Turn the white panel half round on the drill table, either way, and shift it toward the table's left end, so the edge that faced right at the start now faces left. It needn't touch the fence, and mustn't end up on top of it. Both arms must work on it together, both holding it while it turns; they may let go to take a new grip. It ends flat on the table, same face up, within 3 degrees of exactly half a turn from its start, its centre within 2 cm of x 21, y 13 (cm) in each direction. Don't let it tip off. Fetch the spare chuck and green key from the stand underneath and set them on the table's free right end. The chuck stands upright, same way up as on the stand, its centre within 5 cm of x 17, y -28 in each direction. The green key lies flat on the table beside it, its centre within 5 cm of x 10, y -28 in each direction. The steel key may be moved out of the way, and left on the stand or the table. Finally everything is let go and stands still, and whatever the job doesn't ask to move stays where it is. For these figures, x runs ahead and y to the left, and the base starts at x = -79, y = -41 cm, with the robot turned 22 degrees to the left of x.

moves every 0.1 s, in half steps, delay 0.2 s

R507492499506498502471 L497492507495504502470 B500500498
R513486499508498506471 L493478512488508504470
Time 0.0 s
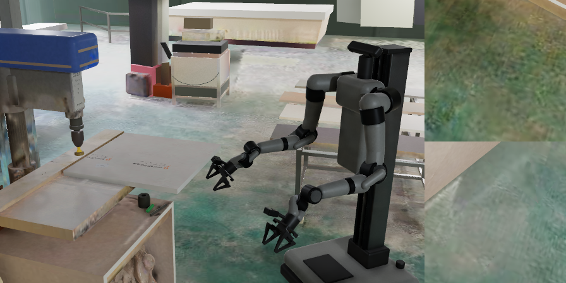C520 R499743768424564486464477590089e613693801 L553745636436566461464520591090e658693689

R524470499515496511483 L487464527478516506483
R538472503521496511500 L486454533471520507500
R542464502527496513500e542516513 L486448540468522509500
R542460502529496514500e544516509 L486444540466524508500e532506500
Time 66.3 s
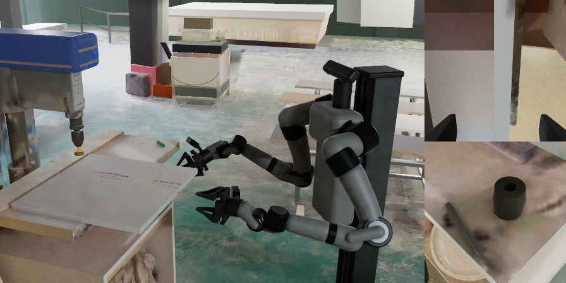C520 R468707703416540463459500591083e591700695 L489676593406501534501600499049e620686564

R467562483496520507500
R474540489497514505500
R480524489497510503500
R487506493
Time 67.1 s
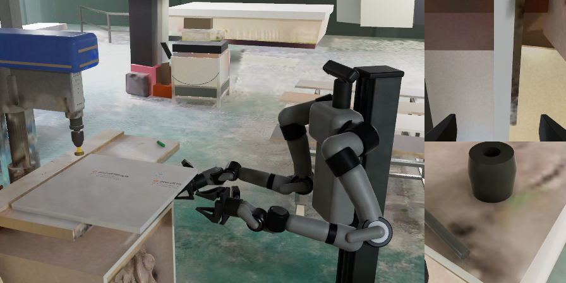C520 R461722700409535476475501597083e589701684 L489676593406501534501600499049e620686564

R499500496
hold
hold
hold
R475504494
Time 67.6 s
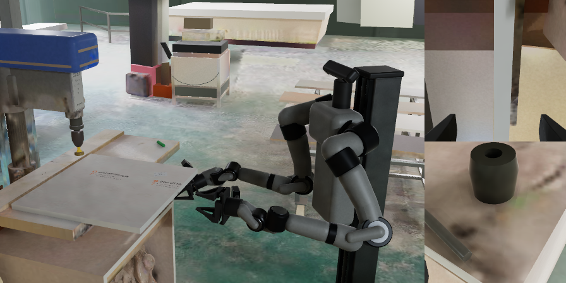C520 R460722699409534476475501597083e589701684 L489676593406501534501600499049e620686564

R452510486
R438506478
R438500482501498502500
R448502487
R455504489
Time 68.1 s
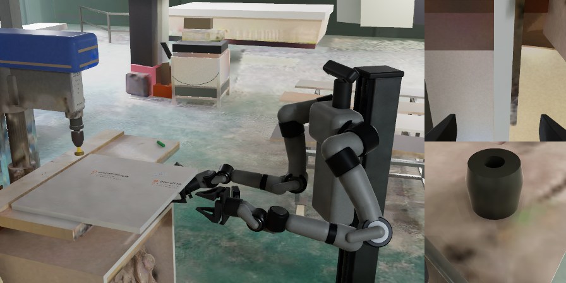C520 R452724697409535476475501597083e582699684 L489676593406501534501600499049e620686564

R461502490
R465498491
R467496492
R467498494
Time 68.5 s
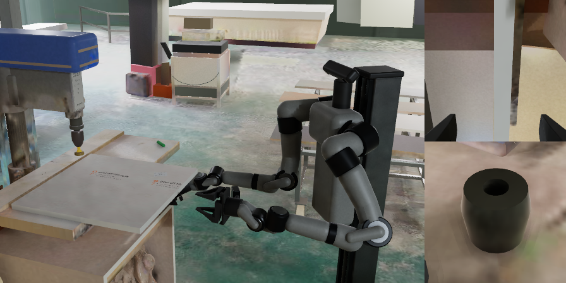C520 R443725694409534476475501597083e573696684 L489676593406501534501600499049e620686564

R467498494
R467498494
R466498495
R468498496
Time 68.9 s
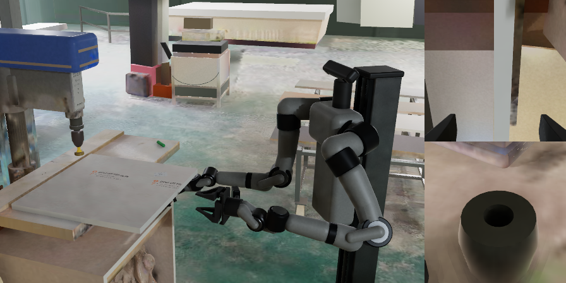C520 R436726692409534476475501597083e566693684 L489676593406501534501600499049e620686564

R471498499
R473498499
R484498504
R494498507
